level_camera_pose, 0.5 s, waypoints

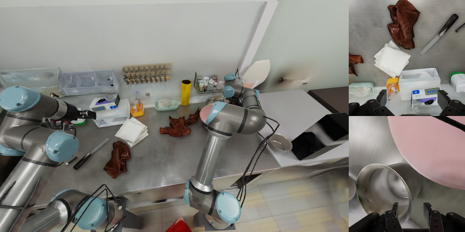R 525 802 779, 41 89 -21, -52 42 74, 48. L -443 514 440, -2 86 51, -100 1 -6, 88. Camera 925, 0 75 66, 100 0 0
R631701445541589479448542574048 L389629360498586551400501494088

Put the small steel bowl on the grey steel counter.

R630687445542589480448541574048
